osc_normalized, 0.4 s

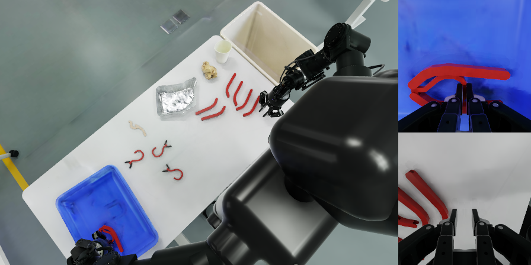R 200 -310 50, 3 26 -96, -99 15 1, 25. L 232 549 33, 2 0 -100, -99 14 -2, 8. Camera 112 169 1121, 19 -18 -96, -67 -74 0

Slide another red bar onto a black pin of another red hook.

[-0.003, -0.008, -0.006, -0.077, 0.003, 0.015, 0.42, -0.002, 0.002, -0.048, 0.000, 0.000, 0.000, 1.00]
